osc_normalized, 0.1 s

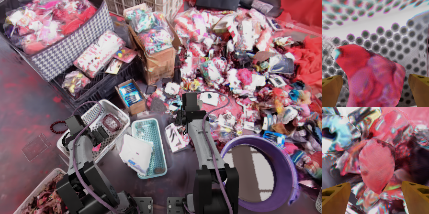R 353 -139 89, 32 -15 -94, -31 -95 4, 69. L 274 310 34, 23 15 -96, 63 -77 3, 89. Camera 63 5 884, 41 -1 -91, 0 -100 1

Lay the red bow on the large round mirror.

[0.008, -0.006, -0.031, -0.002, 0.007, -0.010, -0.46, -0.007, -0.008, 0.062, -0.002, 0.004, 0.000, -0.90]
